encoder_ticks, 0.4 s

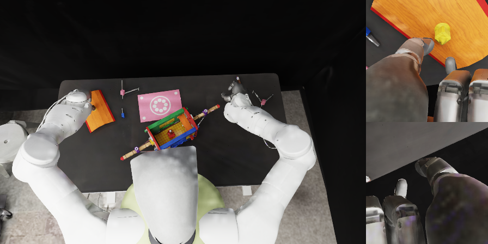R joints 97 -40 -39 77 -41 -29 -35, 604 -271 105, 37 27 -89, -62 78 -2, 25, tips -41 -76 199, -37 -106 197, -20 -74 103, 1 -77 96, 20 -84 87. L joints 106 -44 -55 66 -60 6 -18, 563 401 84, -4 8 -100, 90 45 0, 28, tips -45 74 199, -43 110 199, -20 74 102, 0 76 96, 18 82 86. Camera 58 -20 1217, 33 -2 -94, -3 -100 1
3149,1593,1610,2930,1576,1720,1652,25,-41,-76,199,-37,-106,197,-20,-74,103,1,-77,96,20,-84,87,3253,1553,1425,2795,1360,2121,1847,28,-45,74,199,-43,110,199,-20,74,102,0,76,96,18,82,86

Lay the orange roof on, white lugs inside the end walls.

3157,1604,1565,2912,1636,1687,1655,27,-40,-77,199,-37,-105,197,-20,-74,103,1,-77,96,20,-84,87,3253,1553,1425,2795,1360,2121,1847,30,-45,74,199,-42,110,198,-20,74,102,0,76,96,18,82,86
